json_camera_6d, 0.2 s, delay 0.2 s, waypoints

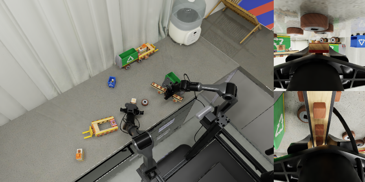R 220 4 1409, -41 21 89, -56 71 -43, 31. L -28 103 1390, 15 -58 80, -99 -15 8, 31. Camera 1302, 0 -52 -85
{"right": {"position": [0.220, 0.004, 1.409], "rotation": [0.720, 0.672, 0.174, -0.559, 0.710, -0.429], "gripper": 0.031}, "left": {"position": [-0.028, 0.103, 1.390], "rotation": [-0.067, 0.802, 0.594, -0.986, -0.145, 0.085], "gripper": 0.031}}

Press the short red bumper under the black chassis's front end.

{"right": {"position": [0.220, 0.004, 1.410], "rotation": [0.720, 0.672, 0.171, -0.560, 0.709, -0.429], "gripper": 0.000}, "left": {"position": [-0.029, 0.104, 1.392], "rotation": [-0.057, 0.806, 0.589, -0.988, -0.133, 0.085], "gripper": 0.000}}
